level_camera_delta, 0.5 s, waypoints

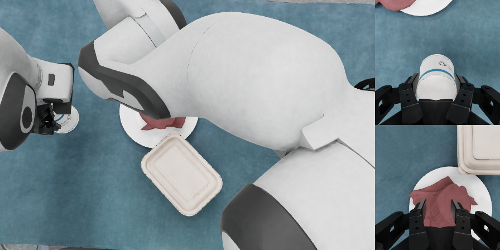R -46 786 286, 23 94 -24, -72 0 -69, 40. L -290 757 230, 0 100 0, 0 0 -100, 56. Camera 889, 0 97 25, 100 0 0

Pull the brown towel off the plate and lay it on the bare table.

R488518498499503499501 L500500500500500500499
